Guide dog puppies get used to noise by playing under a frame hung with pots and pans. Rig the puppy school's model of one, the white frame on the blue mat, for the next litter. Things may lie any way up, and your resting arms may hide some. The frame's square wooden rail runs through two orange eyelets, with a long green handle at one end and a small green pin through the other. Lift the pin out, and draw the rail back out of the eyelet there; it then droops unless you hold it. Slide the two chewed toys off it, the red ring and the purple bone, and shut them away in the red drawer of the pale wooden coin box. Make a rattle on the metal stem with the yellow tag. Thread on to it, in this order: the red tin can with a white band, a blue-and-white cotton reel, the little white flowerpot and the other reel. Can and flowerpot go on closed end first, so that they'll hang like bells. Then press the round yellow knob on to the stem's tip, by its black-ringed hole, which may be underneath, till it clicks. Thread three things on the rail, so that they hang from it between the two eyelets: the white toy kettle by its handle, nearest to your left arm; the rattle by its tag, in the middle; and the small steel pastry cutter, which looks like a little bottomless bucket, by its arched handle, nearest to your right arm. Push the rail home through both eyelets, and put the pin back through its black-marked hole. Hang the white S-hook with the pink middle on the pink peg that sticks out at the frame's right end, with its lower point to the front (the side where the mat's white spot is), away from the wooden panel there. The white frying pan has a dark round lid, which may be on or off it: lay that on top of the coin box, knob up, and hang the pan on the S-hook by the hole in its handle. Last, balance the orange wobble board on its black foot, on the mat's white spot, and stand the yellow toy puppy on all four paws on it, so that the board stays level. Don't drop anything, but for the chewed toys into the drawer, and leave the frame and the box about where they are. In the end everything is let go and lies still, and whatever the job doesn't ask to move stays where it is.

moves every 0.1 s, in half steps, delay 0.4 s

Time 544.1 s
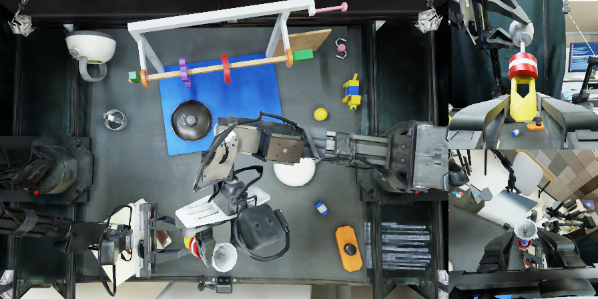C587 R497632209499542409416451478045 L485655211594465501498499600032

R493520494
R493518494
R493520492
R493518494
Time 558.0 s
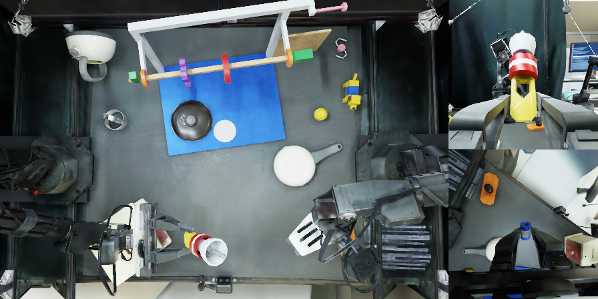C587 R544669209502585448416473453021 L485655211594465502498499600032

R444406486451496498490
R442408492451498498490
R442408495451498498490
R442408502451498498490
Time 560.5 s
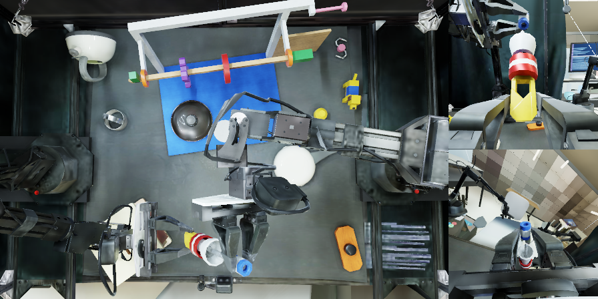C587 R505619208503504400414449495021 L485655211594465502498499600032

R493506503
R496506501
R496510499
R494510499
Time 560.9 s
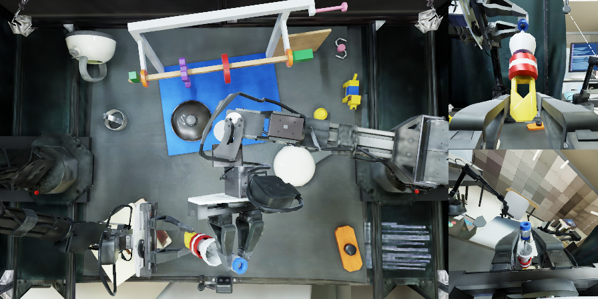C587 R503621208504504400414448495021 L485655211594465502498499600032

R494512501
R494512499
R494512499
R492512498
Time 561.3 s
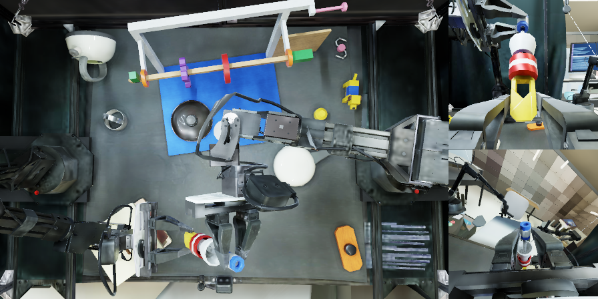C587 R502623208504503400415448495021 L485655211594465502498499600032

R492514498
R495512497
R495510497
R492512498
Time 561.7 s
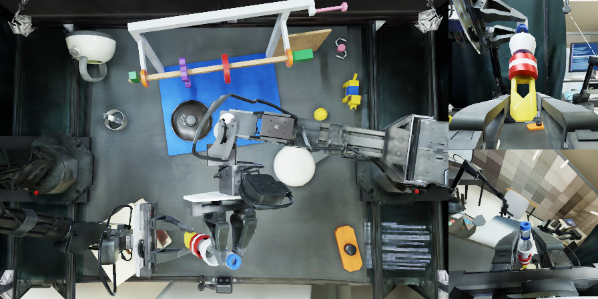C587 R501625209504503400414448495021 L485655211594465502498499600032

R493514496
R493512496
R493514496
R492514498
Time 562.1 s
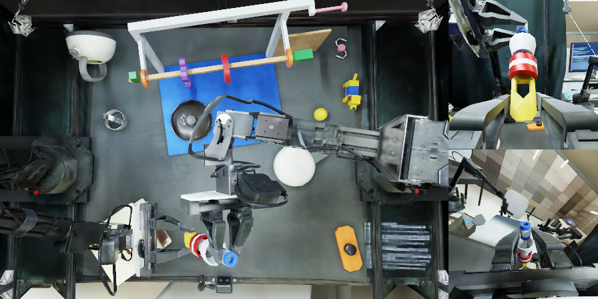C587 R500627209504503400414448495021 L485655211594465502498499600032

R493512496
R493512496
R493512496
R494512499
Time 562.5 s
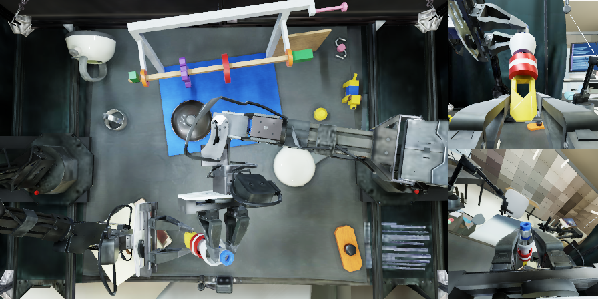C587 R498630209503503400414448495021 L485655211594465502498499600032

R497506497
R498506498
R498506500
R498504498
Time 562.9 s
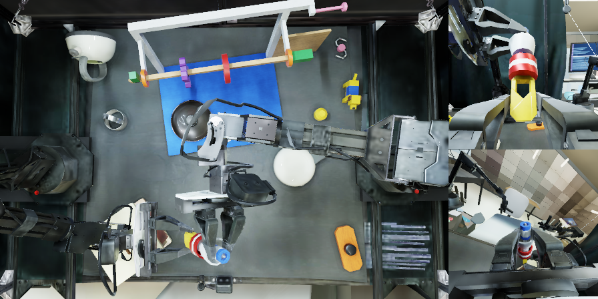C587 R497632209504503400414448495021 L485655211594465502498499600032

R498504498
R498506498
R498506498
R498506498
R498506498
R498506498
R500500500
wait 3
R507490497
R513478497500498502490
R513478499500498502520
R511480498500500502520
R511480498500500502513
R511480496
R511480498
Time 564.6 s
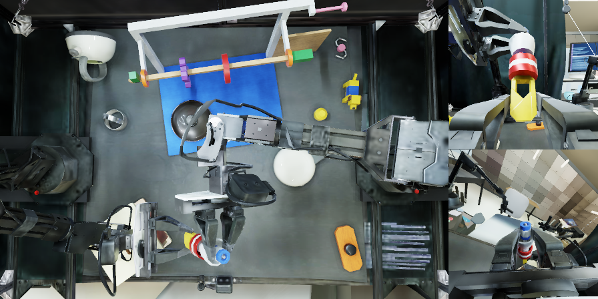C587 R497632208504503400415448495026 L485655211594465501498499600032

R513480499
R513480499
R517474526502500502523
R521470556503500503523
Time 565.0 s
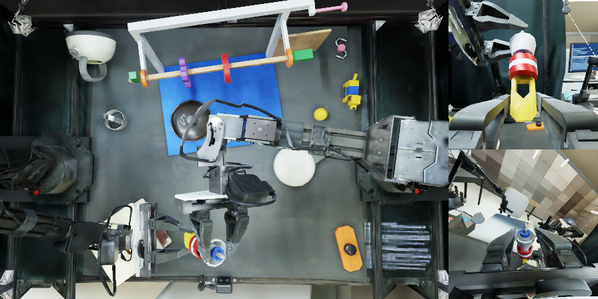C587 R497632208504503400414448495039 L485655211594465501498499600032

R519468580504502501513
R516468569
R528488559513508499500
R541508556521512490500
R543508548523512491500
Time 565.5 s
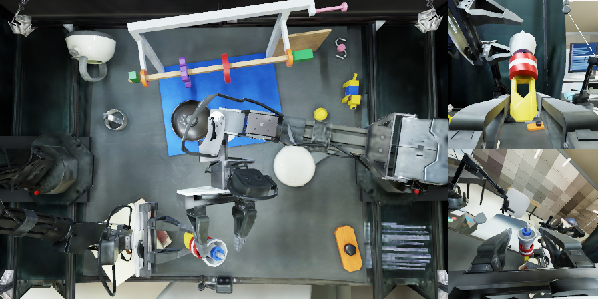C587 R498631215504505400414449494062 L485655211594465501498499600032

R542520552525516487500
R546532551528518486500
R541526538523514489500
R541530536523514489500
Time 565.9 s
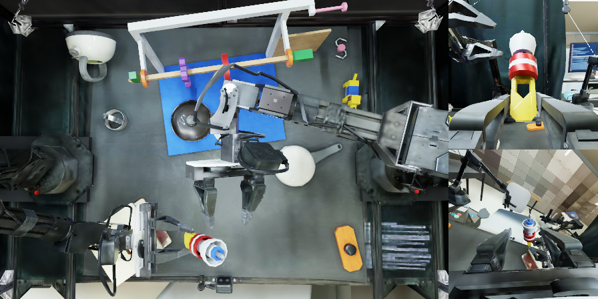C587 R502633225499515401412453494062 L485655211594465501498499600032

R546540535526514485500
R539534529521512486500
R540538531523512487500
R544546534528514486500
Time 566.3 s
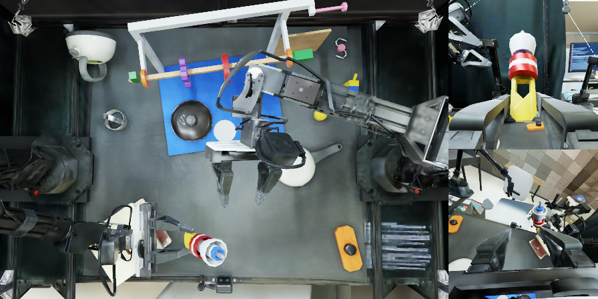C587 R508640232492530405408461495062 L485655211594465501498499600032

R538540531523514487500
R540544531523514487500
R544552534526514485500
R540544531523512489500
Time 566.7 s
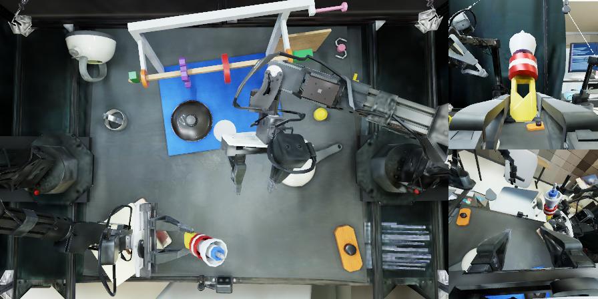C587 R515649237489546412405470496062 L485655211594465501498499600032

R542546532523512489500
R545552536525514487500
R544546534523514487500
R543546538525514487500
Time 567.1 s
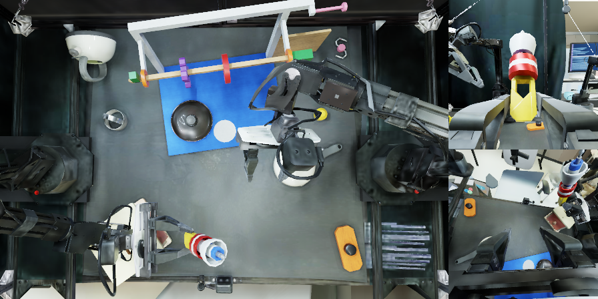C587 R521658243487560421403477499062 L485655211594465501498499600032

R547552539525514487500
R545550538523514489500
R546550543525514489500
R549552546525514487500
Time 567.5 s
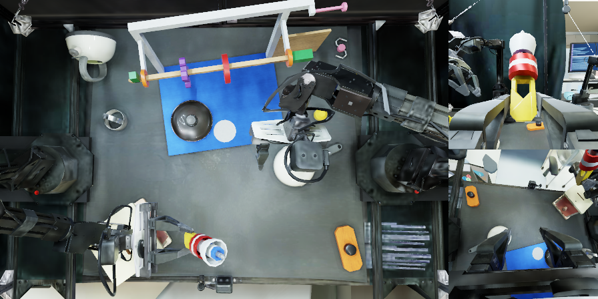C587 R527667249486572432401484503062 L485655211594465501498499600032

R548550543525514487500
R549550546525514489500
R551550548525516489500
R553550548523516487500
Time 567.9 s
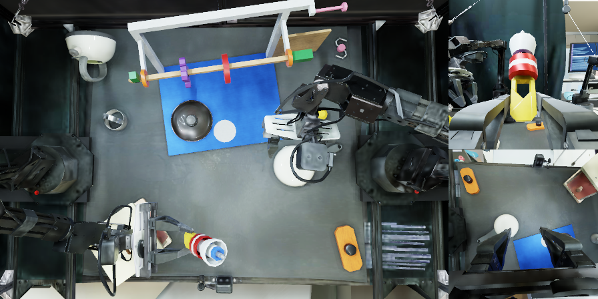C587 R535676256487583446401489508062 L485655211594465501498499600032

R553550548523516489500
R555552549525514489500
R556550551525514489500
R557548549525514489500
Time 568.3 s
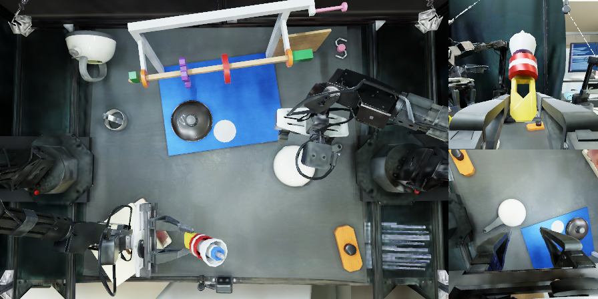C587 R542685265488591461401494515062 L485655211594465501498499600032

R561550550523516487500
R559548548523514489500
R546536533516510491500
R541530527512508492500
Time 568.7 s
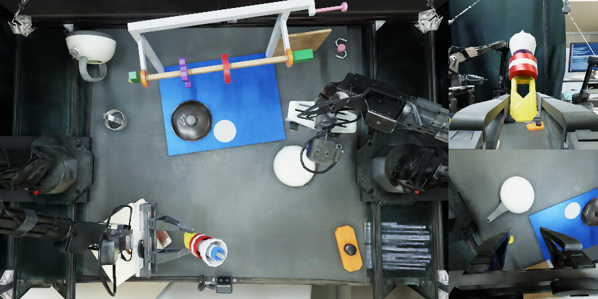C587 R551693274491597477403496522062 L485655211594465501498499600032

R538526523510508492500
R538528523510508492500
R533524515508508492500
R530520513508506493500
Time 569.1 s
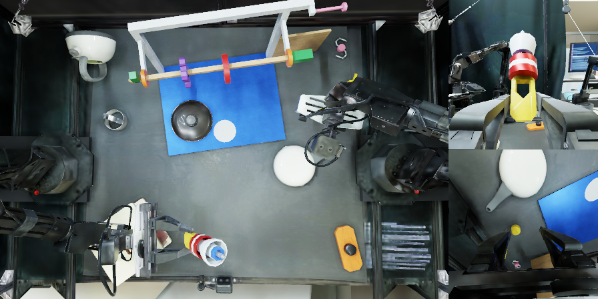C587 R558699281494599490404497527062 L485655211594465501498499600032

R527518510505504495500
R523516509503504495500
R523514509503506495500
R523516507503506495500
